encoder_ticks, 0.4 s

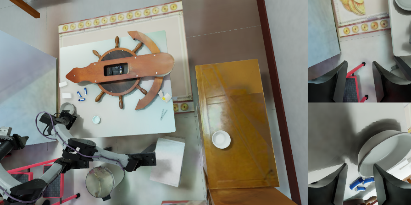R joints 57 140 115 -42 1 -87, 336 226 29, 24 32 -92, 54 74 40, 46. L joints 55 70 69 -60 30 60, 206 422 215, 64 5 -76, -15 -97 -19, 44. Camera 231 -523 1059, 12 16 -98, -8 -98 -17
2702,3640,3361,1570,2063,1061,46,2670,2847,2833,1365,2386,2729,44

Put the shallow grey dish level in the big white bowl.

2703,3640,3359,1571,2067,1058,1,2670,2847,2833,1365,2386,2729,44
